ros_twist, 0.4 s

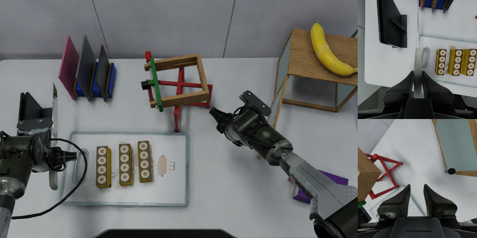R 358 -114 145, 35 5 -94, -57 -79 -25, 29. L 261 340 162, 19 10 -98, 14 -99 -7, 18. Camera 5 4 999, 41 2 -91, 2 -100 -2

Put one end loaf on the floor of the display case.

right_twist: {linear: {x: 0.015, y: 0.035, z: -0.023}, angular: {x: 0.21, y: -0.09, z: 0.29}}
right_gripper: {position: 0.037}
left_twist: {linear: {x: 0.035, y: 0.111, z: 0.029}, angular: {x: -0.05, y: 0.00, z: 0.01}}
left_gripper: {position: 0.000}
